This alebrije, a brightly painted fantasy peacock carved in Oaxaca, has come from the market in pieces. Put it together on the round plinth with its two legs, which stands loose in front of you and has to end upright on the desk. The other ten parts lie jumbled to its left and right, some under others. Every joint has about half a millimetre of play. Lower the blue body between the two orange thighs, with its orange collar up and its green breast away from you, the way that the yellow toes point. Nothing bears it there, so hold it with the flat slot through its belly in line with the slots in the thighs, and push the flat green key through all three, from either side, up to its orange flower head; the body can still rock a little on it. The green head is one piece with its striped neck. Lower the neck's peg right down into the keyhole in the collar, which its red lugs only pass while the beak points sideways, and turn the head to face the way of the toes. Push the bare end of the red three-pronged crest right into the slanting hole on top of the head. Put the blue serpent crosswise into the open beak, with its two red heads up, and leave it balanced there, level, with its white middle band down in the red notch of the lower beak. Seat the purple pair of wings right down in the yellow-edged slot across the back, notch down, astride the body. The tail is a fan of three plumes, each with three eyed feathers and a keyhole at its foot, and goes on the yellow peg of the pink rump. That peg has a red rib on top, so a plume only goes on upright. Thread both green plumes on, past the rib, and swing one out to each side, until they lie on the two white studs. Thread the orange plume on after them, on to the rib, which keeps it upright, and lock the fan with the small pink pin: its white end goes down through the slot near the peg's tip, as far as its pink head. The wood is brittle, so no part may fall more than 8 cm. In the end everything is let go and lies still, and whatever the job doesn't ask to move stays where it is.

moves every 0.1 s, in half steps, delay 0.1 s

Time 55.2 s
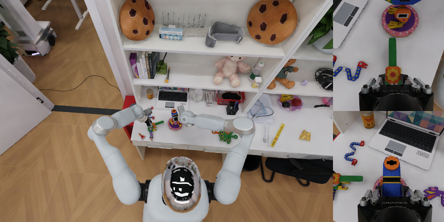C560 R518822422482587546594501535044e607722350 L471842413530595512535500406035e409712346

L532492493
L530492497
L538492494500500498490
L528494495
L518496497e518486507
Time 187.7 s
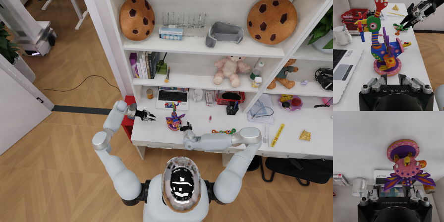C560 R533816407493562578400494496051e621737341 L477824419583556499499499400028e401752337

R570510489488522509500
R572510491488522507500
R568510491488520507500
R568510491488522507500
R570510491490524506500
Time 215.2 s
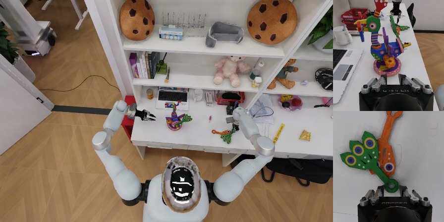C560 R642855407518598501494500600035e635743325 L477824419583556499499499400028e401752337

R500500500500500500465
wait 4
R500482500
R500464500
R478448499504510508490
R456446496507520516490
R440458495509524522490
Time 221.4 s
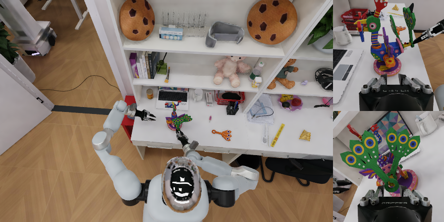C560 R521830398470539587578562499036e625789296 L477824419583556499499499400028e401752337

R497502514
R497502516
R497502514
R499502514
R497504516
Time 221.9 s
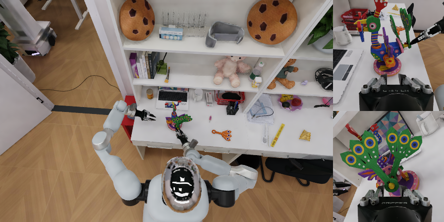C560 R521830401470539587578562499036e624789298 L477824419583556499499499400028e401752337

R497504516
R498500510
R500500504
hold
hold
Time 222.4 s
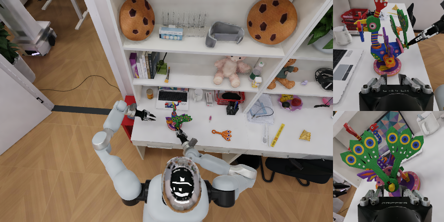C560 R520831404470539587578562499036e623790299 L477824419583556499499499400028e401752337

R498500504
R498500508
R498502510
R499502512
R497502514
R497502514
R498502510
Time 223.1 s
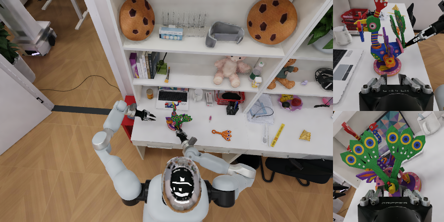C560 R520832406470539587578562499036e621790300 L477824419583556499499499400028e401752337

R500500504
hold
hold
R500500502504498490490
R500500502505496482490
R500498502505494476490
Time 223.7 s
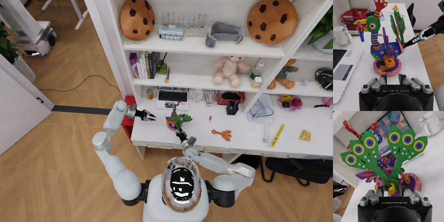C560 R520832407471539587581558501036e621790302 L477824419583556499499499400028e401752337

R500498502507492470490
R500498502507492468490
R502498502507492470490
R500498500507492470490
R502498500507492470490
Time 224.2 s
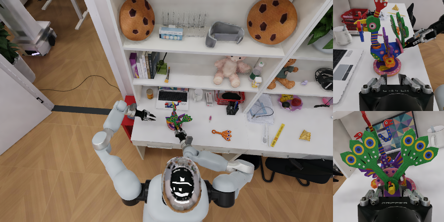C560 R520832407476542588594533510036e620788307 L477824419583556499499499400028e401752337

R500498500507492470490e492500510
R500498502507492470490e490502510
R500500502505492470490
R502498502507492470490
R502498502507492470490
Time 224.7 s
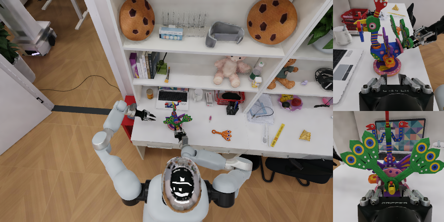C560 R520831407481543588598505519036e618787311 L477824419583556499499499400028e401752337

R502500500507492470490
R500498502507492470490
R500500502507492470490
R500498502505496482490e492504504
Re496506496
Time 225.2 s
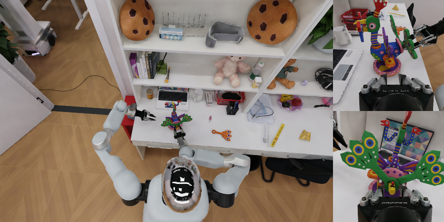C560 R519831407486543589594477526036e616786316 L477824419583556499499499400028e401752337

hold
hold
hold
R502498500500500500514
R502500500500500500514
R502500500500500500512
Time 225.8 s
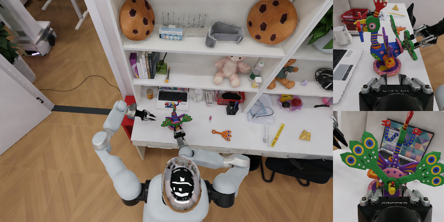C560 R519831407486542590594476525040e616786316 L477824419583556499499499400028e401752337

R500502498500500500505
R500502498
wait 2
R503494484
R507486470
R506478450
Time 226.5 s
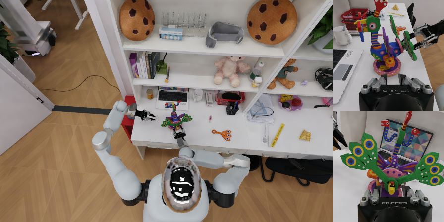C560 R520830405487542590594476525048e617786315 L477824419583556499499499400028e401752337

R505472436
R502480450
R520484459494494498500e534486466
R544484458488490495500e560462461
R540484466490492494500
